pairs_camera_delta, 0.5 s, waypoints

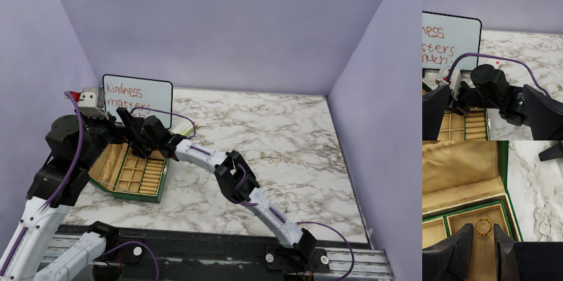R -301 34 992, -84 2 54, 34 -76 55, 26. L -235 -60 687, 25 -70 67, 96 6 -29, 87. Camera 900, 3 -57 -82

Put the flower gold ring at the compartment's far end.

R: position x=+31 y=-34 z=-50 rotation rx=+2.5 ry=-1.5 rz=+2.6 grip=-1 | L: position x=+0 y=+0 z=+0
